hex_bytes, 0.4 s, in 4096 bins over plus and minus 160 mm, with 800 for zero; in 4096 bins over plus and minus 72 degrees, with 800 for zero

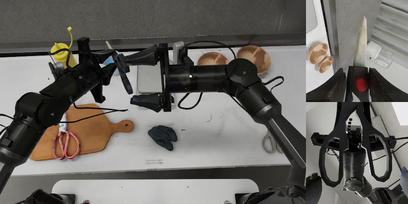R -51 477 252, -99 10 2, 8 88 -47, 98. L -110 521 338, 48 42 77, -10 -85 52, 27. Camera 863, -1 92 39, 100 1 0

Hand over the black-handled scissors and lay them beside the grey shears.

8667FF84380080080000C8037F88018027FE7FDFFF
